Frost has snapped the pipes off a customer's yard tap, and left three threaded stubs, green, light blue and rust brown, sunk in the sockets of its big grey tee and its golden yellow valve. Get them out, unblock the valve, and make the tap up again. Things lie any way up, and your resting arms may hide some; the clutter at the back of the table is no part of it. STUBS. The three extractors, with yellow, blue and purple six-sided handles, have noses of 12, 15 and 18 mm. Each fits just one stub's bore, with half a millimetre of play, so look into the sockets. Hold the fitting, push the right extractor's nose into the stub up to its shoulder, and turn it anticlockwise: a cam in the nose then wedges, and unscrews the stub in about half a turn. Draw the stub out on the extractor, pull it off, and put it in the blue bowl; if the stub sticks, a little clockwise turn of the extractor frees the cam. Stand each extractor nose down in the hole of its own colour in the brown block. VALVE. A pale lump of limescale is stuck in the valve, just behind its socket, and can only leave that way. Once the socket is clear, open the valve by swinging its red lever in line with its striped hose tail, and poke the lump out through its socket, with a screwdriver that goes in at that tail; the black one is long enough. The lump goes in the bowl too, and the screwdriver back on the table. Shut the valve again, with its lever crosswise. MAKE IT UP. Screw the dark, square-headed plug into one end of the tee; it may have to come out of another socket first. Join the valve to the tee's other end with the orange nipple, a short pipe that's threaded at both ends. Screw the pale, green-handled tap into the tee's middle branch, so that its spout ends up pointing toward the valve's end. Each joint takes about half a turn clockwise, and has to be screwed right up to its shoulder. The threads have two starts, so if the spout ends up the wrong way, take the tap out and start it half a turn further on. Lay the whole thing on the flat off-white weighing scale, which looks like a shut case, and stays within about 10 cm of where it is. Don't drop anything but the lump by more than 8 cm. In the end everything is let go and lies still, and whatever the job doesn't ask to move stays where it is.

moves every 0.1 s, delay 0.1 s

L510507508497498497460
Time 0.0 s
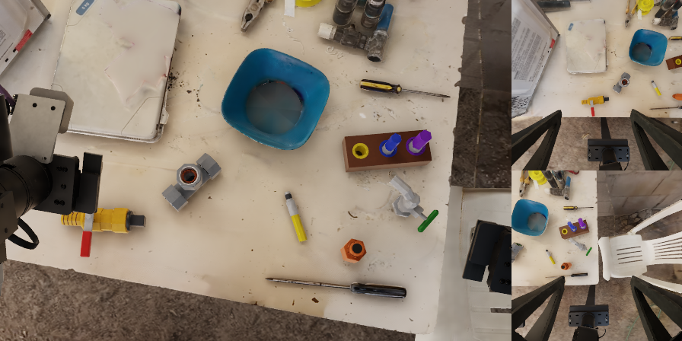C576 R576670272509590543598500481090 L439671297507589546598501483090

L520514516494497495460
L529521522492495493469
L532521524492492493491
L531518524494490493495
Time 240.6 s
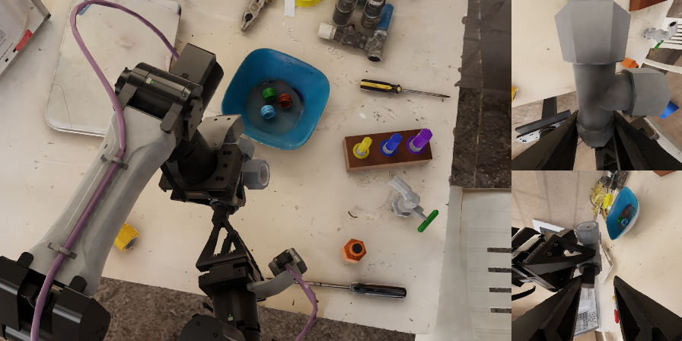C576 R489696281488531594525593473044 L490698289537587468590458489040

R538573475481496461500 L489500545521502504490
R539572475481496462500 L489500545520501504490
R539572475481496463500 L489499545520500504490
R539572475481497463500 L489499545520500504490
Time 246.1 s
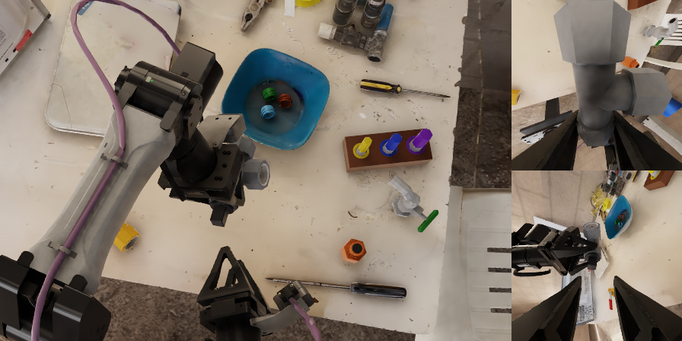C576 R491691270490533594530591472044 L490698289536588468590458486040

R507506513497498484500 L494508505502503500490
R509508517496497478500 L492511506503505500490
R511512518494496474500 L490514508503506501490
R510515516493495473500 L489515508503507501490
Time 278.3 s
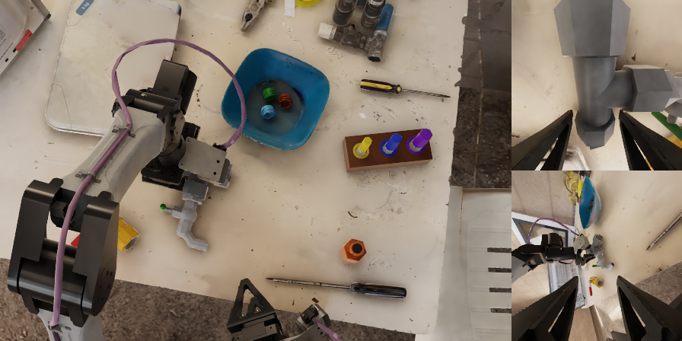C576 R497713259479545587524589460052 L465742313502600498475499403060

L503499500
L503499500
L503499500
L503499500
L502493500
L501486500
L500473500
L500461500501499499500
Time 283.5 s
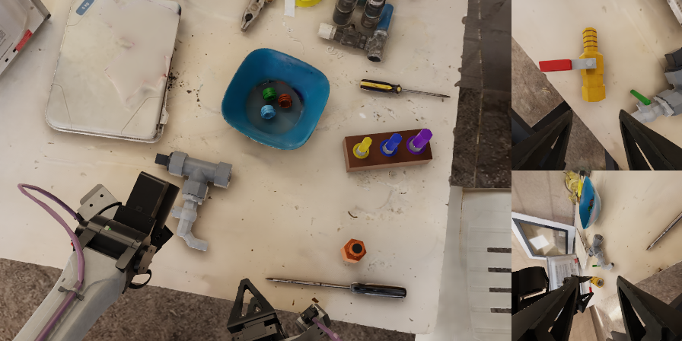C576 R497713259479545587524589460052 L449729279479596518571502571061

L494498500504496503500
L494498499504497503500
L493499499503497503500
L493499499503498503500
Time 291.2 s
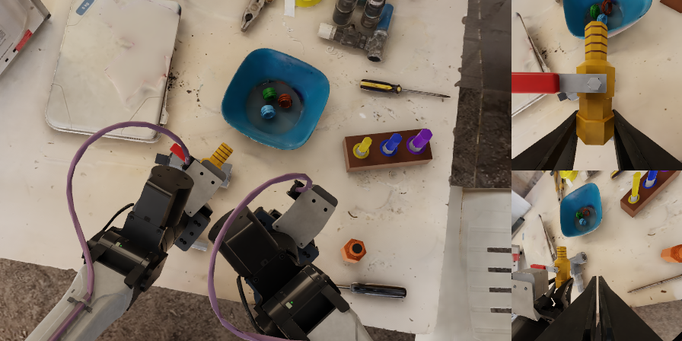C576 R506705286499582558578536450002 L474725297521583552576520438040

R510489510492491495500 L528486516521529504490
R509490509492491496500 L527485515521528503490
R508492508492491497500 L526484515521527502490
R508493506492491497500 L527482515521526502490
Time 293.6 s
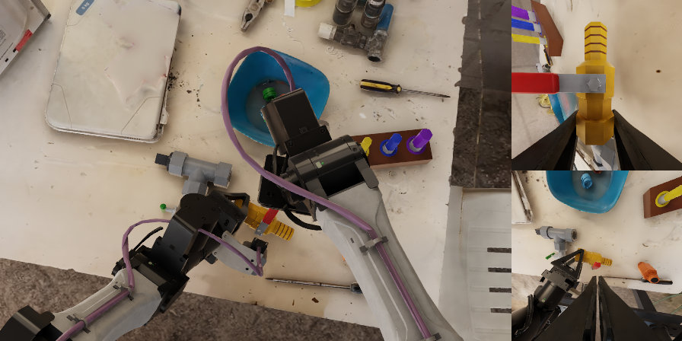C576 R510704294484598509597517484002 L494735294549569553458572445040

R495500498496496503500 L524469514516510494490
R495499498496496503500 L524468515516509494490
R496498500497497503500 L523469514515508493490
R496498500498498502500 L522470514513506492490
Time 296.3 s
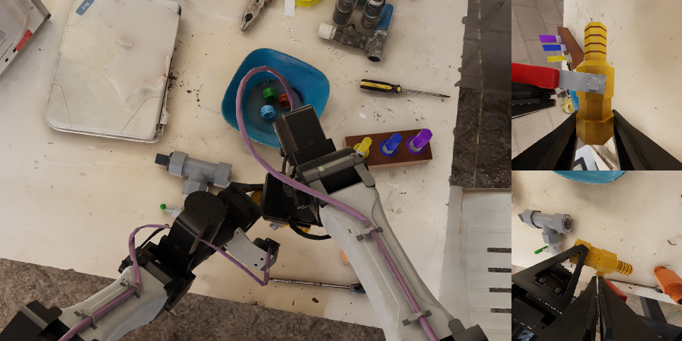C576 R509718289472596501595528485002 L501728297559558556455581463040

R521508486506509510500 L498499502
R516513483506508510500 L498499502
R509510487505506508500 L498499502
R504509490504505508500 L498499502
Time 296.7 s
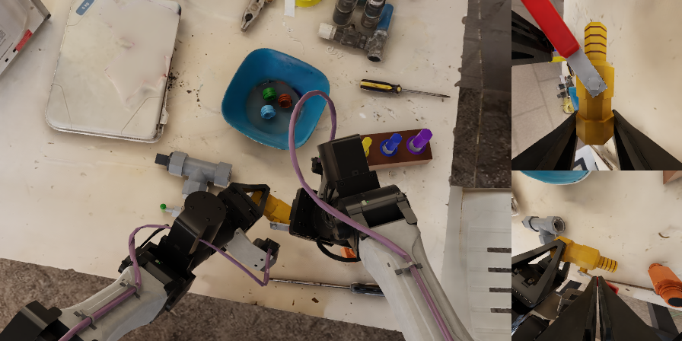C576 R517721284465593509591537478002 L501728297559558556455581463040

R500507493504504508500 L499499502
R500508491504504507500
R499505492503503505500
R498503493503503505500
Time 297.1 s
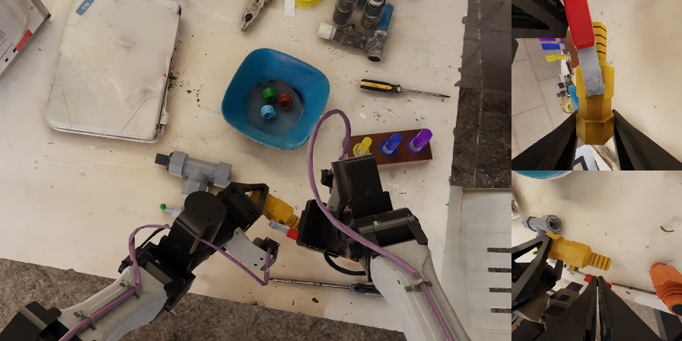C576 R518724282460591513587542476002 L501728297558558556455581463040

R498503493502503505500
R498505491502503506500
R498506491502503505500
R498505491501503505500
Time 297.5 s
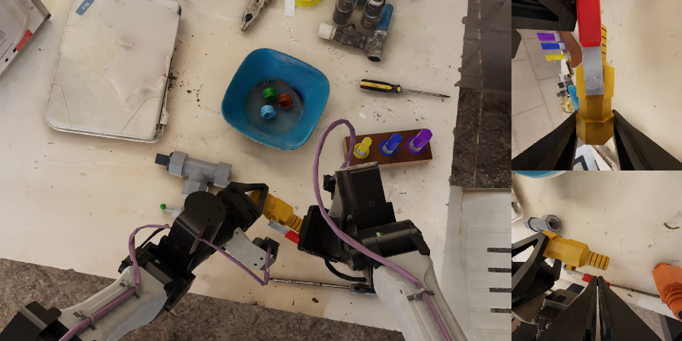C576 R518726281457589516585546475002 L501728297558558557455581463040

R497504492501503504500
R498503493501502504500 L501498500
R498502493500502503500 L501498500
R499502493 L501498500
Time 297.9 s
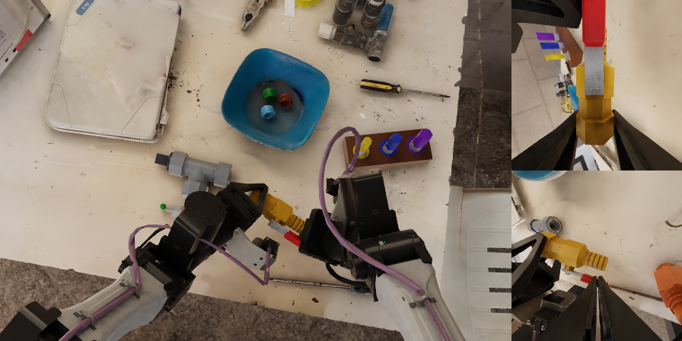C576 R518727281455587519584548474002 L501728297558559557455581463040

R498502492 L501498500
R499502492 L501498500
R499502492 L502498500
R499501493 L501498500
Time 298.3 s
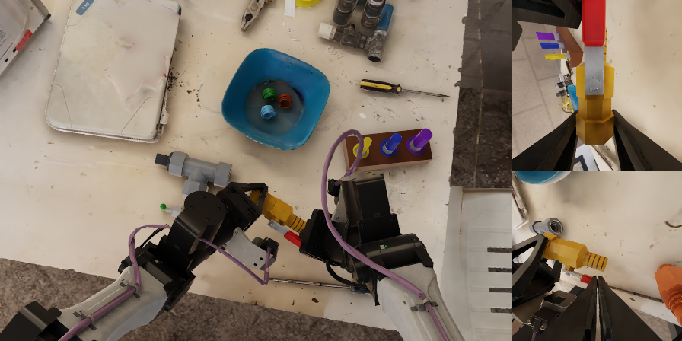C576 R518727281455586522583550474002 L501728297558559557455581463040

R499502494 L501498500
R498501494 L501498500
R498501495
R498501495
R498502495
R498502495
R499501496 L501498501
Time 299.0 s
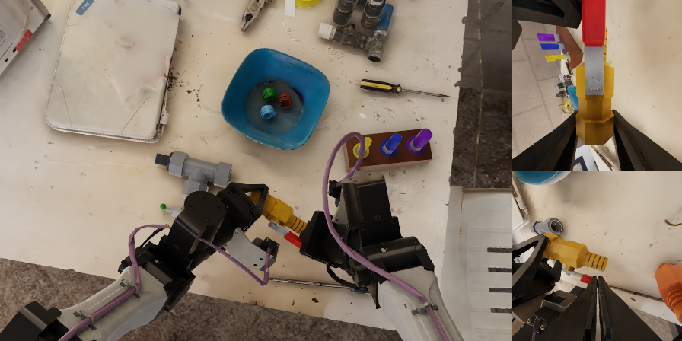C576 R518727281454586522582550473002 L501728297558559556455581463040

R499501496 L500498501
R499501497 L500498502
R499501497 L500498502
R499501497 L500497502
R499501498 L500497502
R499501498 L500497502
R499501498 L500498502
R499501498 L501497502
R499501498 L501497502
L501498502
L501498502
L501497502
L501498502
L500498502
R503494498499499499500 L501498502
R506487498 L501498502
R511477497498499498500 L501498502
R517468499499499497500 L500498502
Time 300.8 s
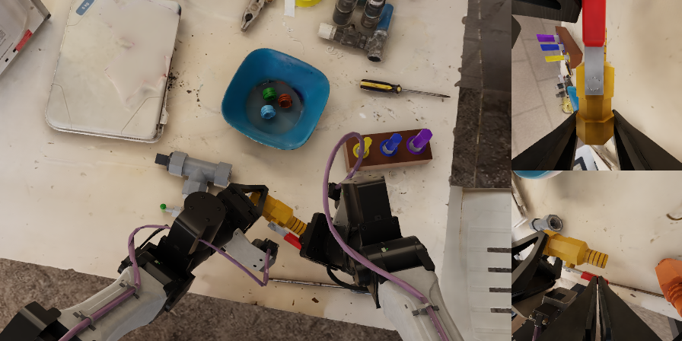C576 R518726278453587518582550472002 L501728297559558556455581463040

R524466505500504496500
R528463515503509496500 L497511494496501504490
R533466520503516496500 L494522490493501507490
R535470520500521496500 L493524488492502508490
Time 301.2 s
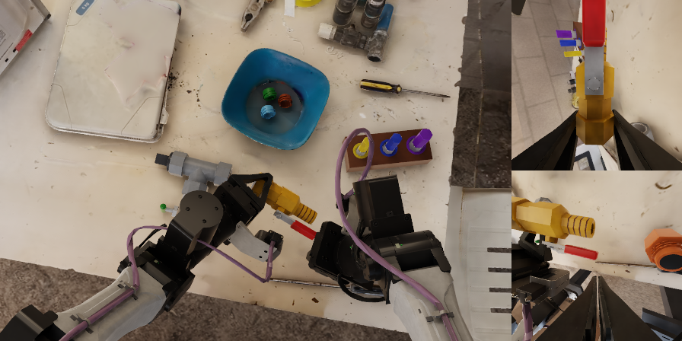C576 R521720272453588507582546465002 L503721300561549561462587468040

R537480518498524496500 L497518494490502506490
R537488517497526496500 L501511499488502505490
R535493516498525495500 L509498510485502500490
R533496517499525495500 L515489518483502496490
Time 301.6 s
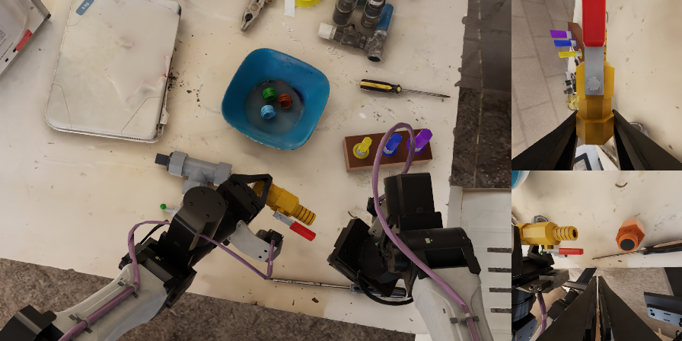C576 R528717270454589504572540443002 L503722301560554559460584465040

R529497518502521495500 L514493515482502496490
R531499516501521494500 L514503515477502495490
R532501513500522494500 L515513515472503494490
R528499515502517494500 L510518507475503496490
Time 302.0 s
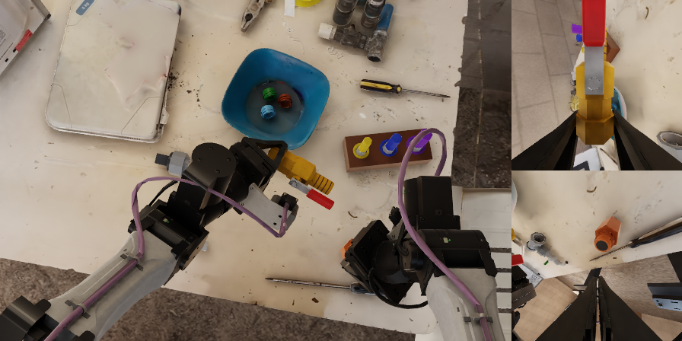C576 R533718269455589503560533427002 L509713312565553555467584457040

R529501513501519494500 L510516510474502494490
R531502512500521493500 L512514512472503491490
R530502513501518493500 L511514510476503492490
R531502511500519493500 L509512514474502491490
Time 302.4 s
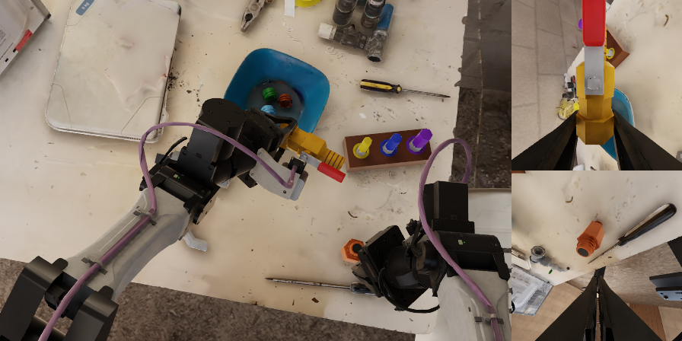C576 R538720266454589502546526415002 L513713321569557545473578443040

R532503509499521493500 L508513513471503490490
R535505505496525493500 L509516521468503487490
R535505503495526493500 L506520523467502486490
R534507504495526493500 L502529514467502487490
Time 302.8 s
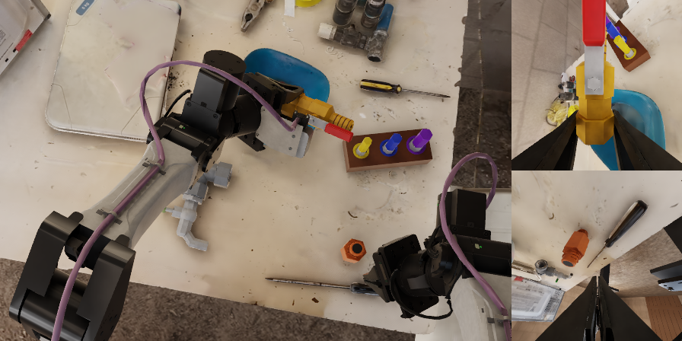C576 R542721263454589501529516406002 L516713333575556536482569430040

R533509504495524492500 L502534504469503489490
R529508507498518492500 L503530493475504491490
R527511508499515492500 L503522487480505494490
R526514508500513491500 L503514485485505495490
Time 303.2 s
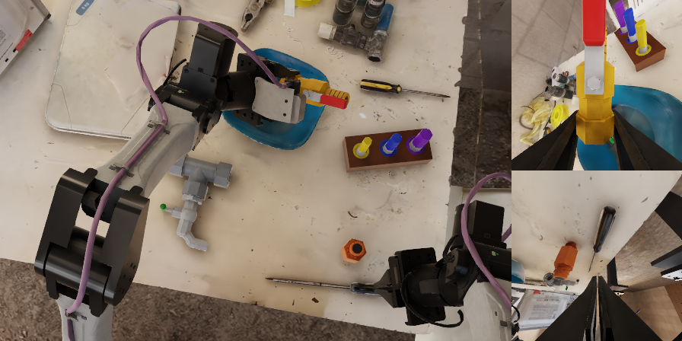C576 R546724260453588500509505401002 L516720341579555527490555417040

R526516508500513491500 L503509487488505496490
R526515511502511491500 L501510488489504497490
R527513514503510490500 L500513488489504498490
R525511516504508490500 L500514488489503498490
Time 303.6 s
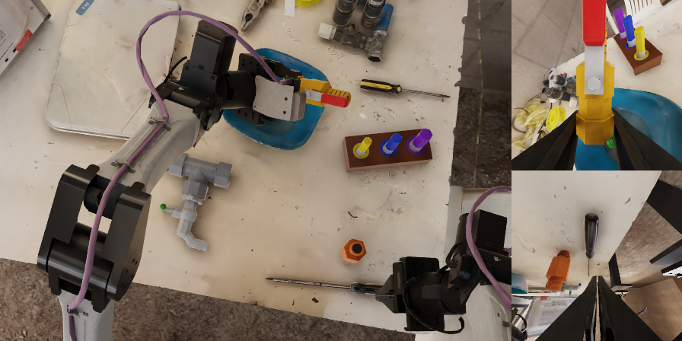C576 R547727257452588499500498400002 L517719341581554524490553416040

R525511515504507490500 L500515487489503498490
R525511514504507490500 L500513487490504499490
R526512513503508490500 L500513487490504499490
R525511513504507490500 L500513487491504499490
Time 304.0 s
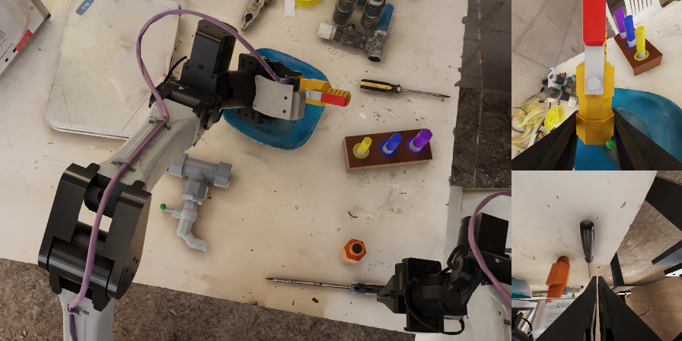C576 R548729257452587499495496400002 L517720340581554523491551415040

R524509514505505490500 L499512488492503499490
R523507515505504490500 L499508490494502500490
R523505516506503490500 L500504493496502500490
R523505516506503490500 L500503496
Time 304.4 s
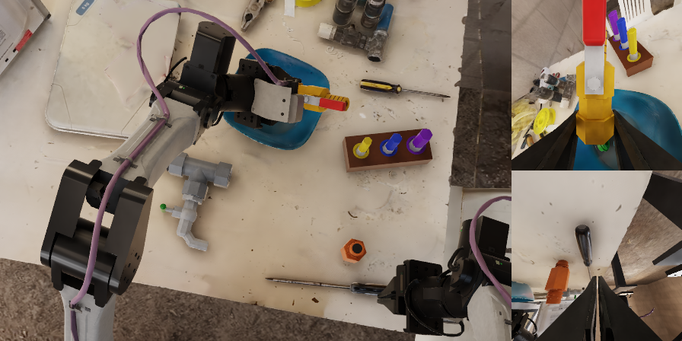C576 R548730256451587499492494400002 L517722338582554518489546412040

R523505516506502490500 L500502498
R523505516506502490500
R521504514505502490500
R516502511504501492500 L500498502
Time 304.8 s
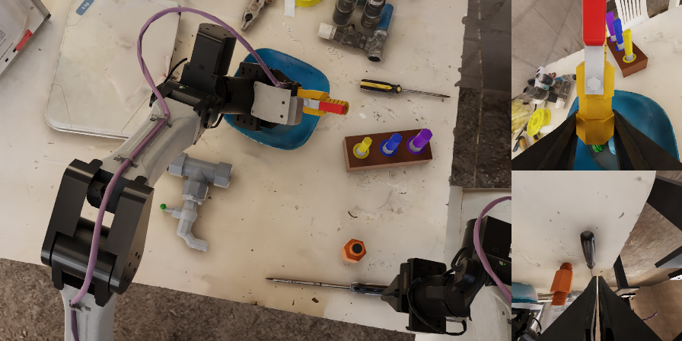C576 R551731257454589501490496401002 L517723337582555516488543411040

R511500509503500494500 L500498502
R507499506502500496500 L500498502
R503499504
hold
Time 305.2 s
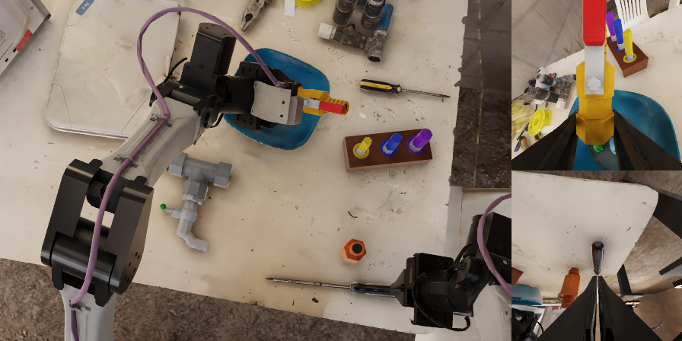C576 R554732260459591504489500401002 L517723337582555516488544411040

hold
hold
hold
R499500499500500501535
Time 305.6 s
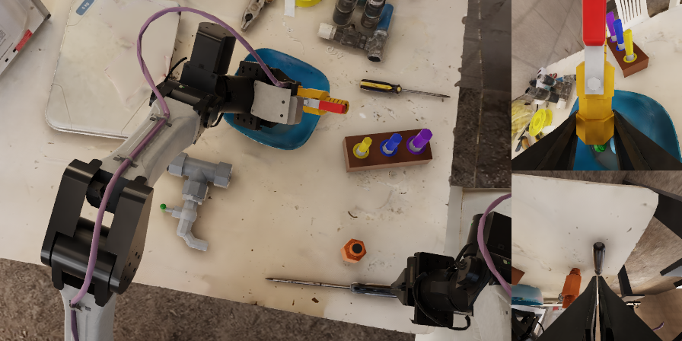C576 R554732260460591505489500401002 L517723337582555516488545411040

R499501499500500501535
R496507498500501501518
R494513497
R491520497
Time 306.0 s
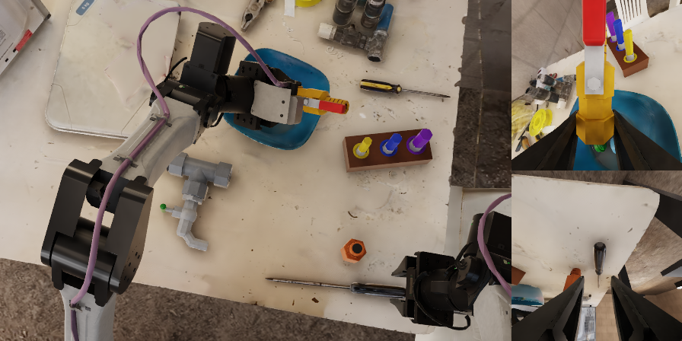C576 R554732261460591505488501401036 L517723337582555516488545411040

R489523495499502501500
R490520496
R491517498
R492514500
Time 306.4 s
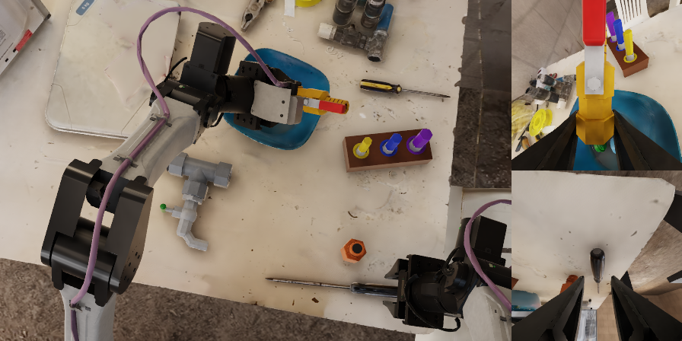C576 R553737260460592506487500401036 L517723337582555516488545411040

R492514498
R492514497
R492513496
R492512495
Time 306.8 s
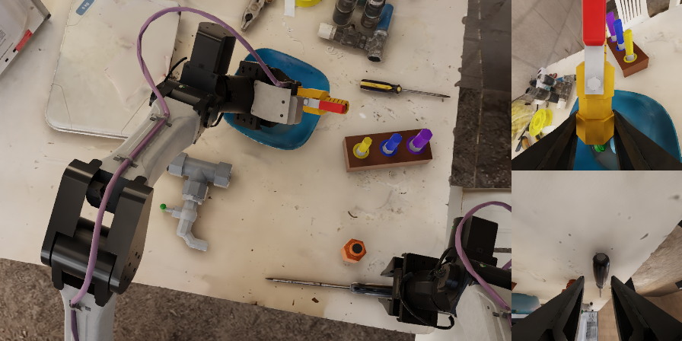C576 R551740261461592507486501401036 L517723337582555516488545411040

R492512495
R493509495
R494507495
R495505494
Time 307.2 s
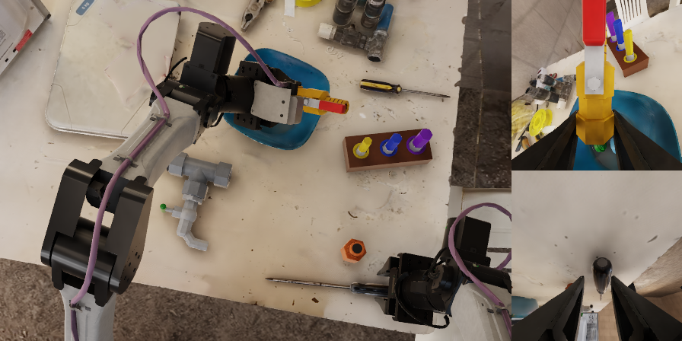C576 R551742262461592507486502401036 L517723337582555516488545411040

R495505493
R495505493498499502500
R494505492498499502500
R495504493
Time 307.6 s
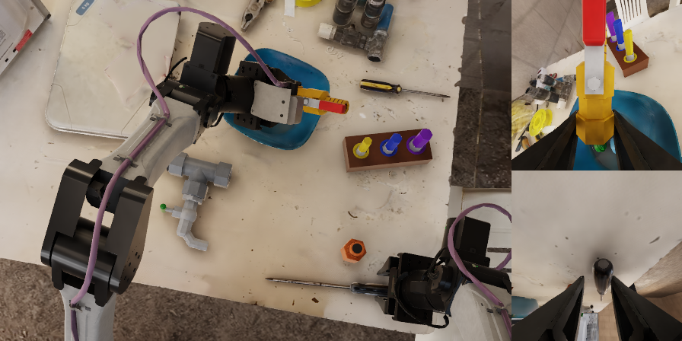C576 R551743261461592507486501401036 L517723337582555516488545411040

R496501496
R498500499
hold
hold
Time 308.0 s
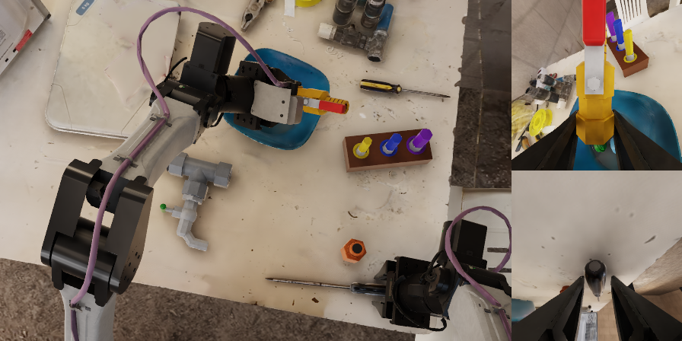C576 R549744260460591506486500401036 L517723337582555516488545411040

hold
hold
R500500500500500500464
R500500500500500500464
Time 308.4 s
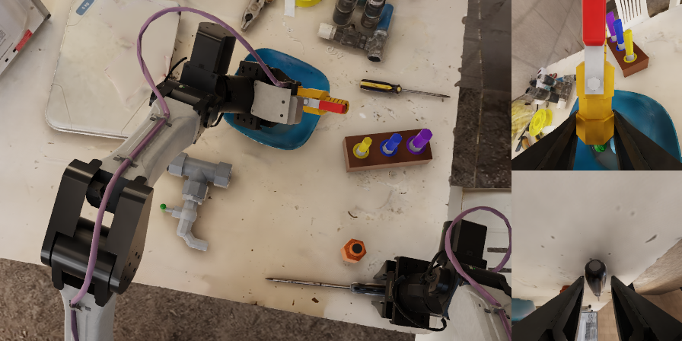C576 R549744260459591506486500401026 L517723337582555516488545411040

R500500500500500500486
R500500500500500500486
R500500500500500500486
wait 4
R500489500
R500479501
R500465501
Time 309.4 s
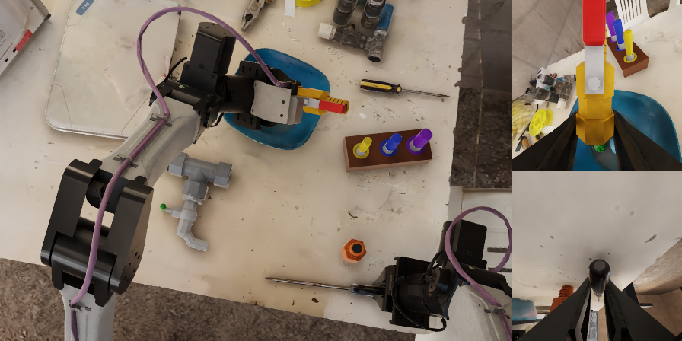C576 R549743259459591505486499401016 L517723337582555516488545411040

R501453505
R502459504
R504460505500500498490
R506461507499500497490
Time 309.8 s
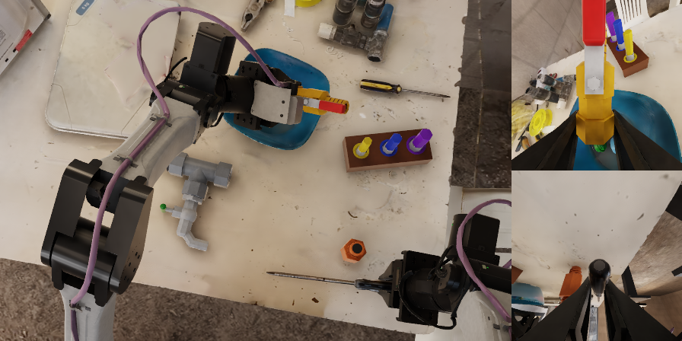C576 R550732262460591508486502401016 L517723337582555516488545411040

R508460511501500496490
R514462519504501493490
R518467522504501491490
R521468528505501489490
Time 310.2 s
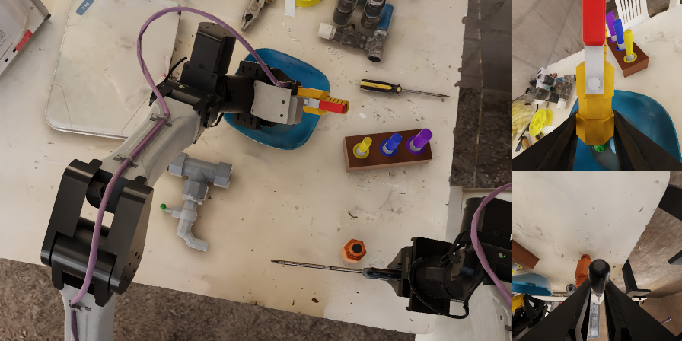C576 R552721267463592510487505401016 L517723337582555516488545411040

R518477522504502491490
R519478523503502490490
R520478523503503490490
R524472531506503488490
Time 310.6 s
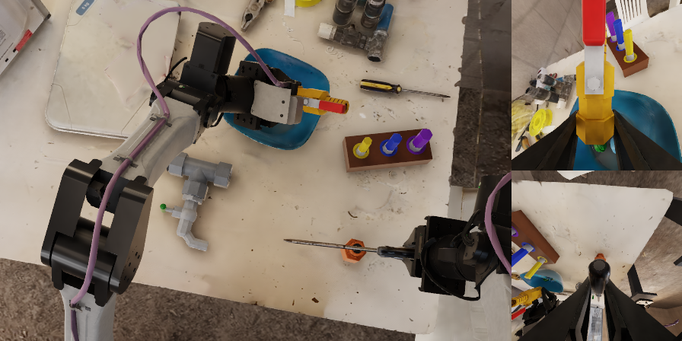C576 R557715274470594514487510401016 L517723337582555516488545411040

R521475526506503490490
R521475525506503489490
R522473526505504489490
R525468531507504487490
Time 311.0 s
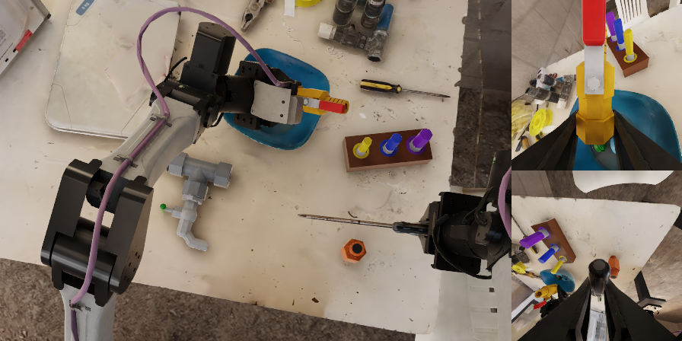C576 R562708282477595520486517402016 L517723337582555516488545411040

R522473526506504489490
R522472524506504489490
R523471524506504488490
R525466528508505487490
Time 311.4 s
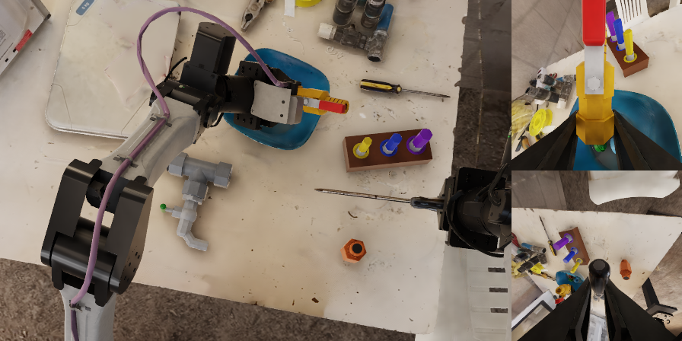C576 R567701290486596525486523404016 L517723337582555516488545411040

R526462530510505486490
R527460528510506486490
R528460528509506486490
R523468521507506489490
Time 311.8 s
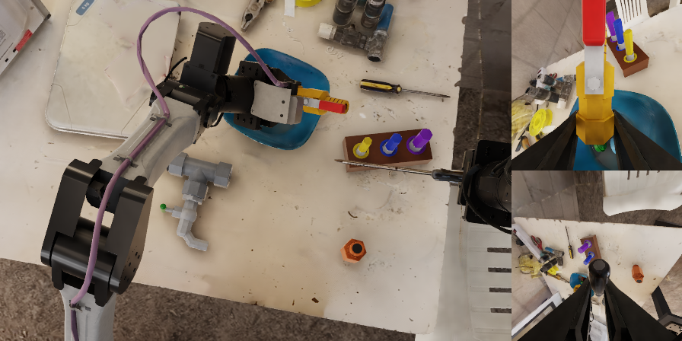C576 R573691298497595532486532406016 L517723337582555516488545411040

R524468521508507488490
R525469520508507487490
R526467522509507487490
R520481520509506488490
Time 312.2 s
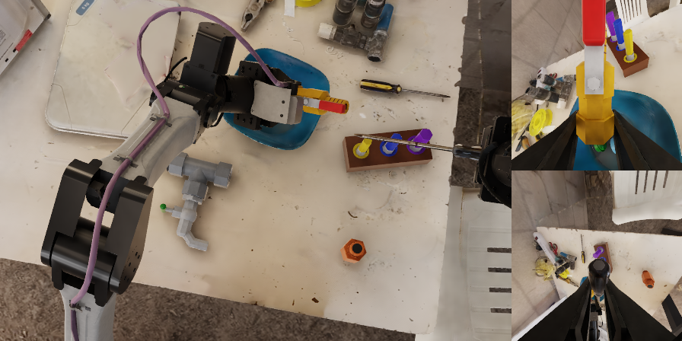C576 R578683304506592538485538409016 L517723337582555516488545411040

R514495516508506490490
R510501513506505492490
R505499513506504494490
R503493513508504494490
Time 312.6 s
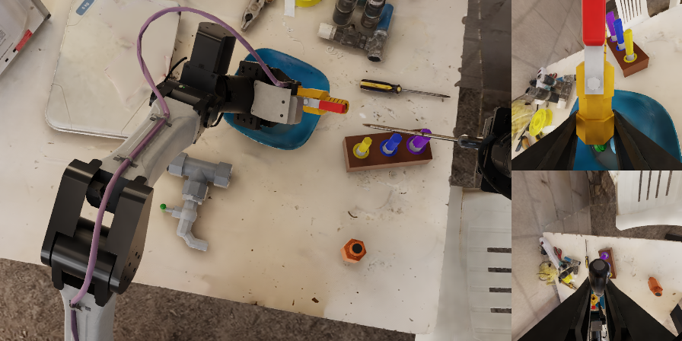C576 R580685307512592538486540409016 L517723337582555516488545411040

R502494513507504495490
R501495511506504495490
R503492511507504495490
R505492509507504495490
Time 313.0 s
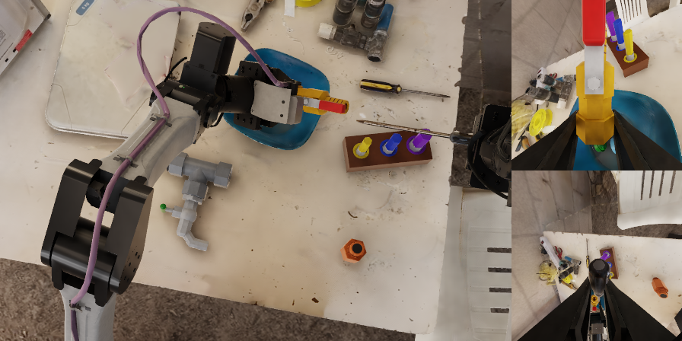C576 R577687308513591539486541410016 L517723337582555516488545411040

R505492508506503495490
R504490509506503495490
R504488510507503495490
R505489509506503496490
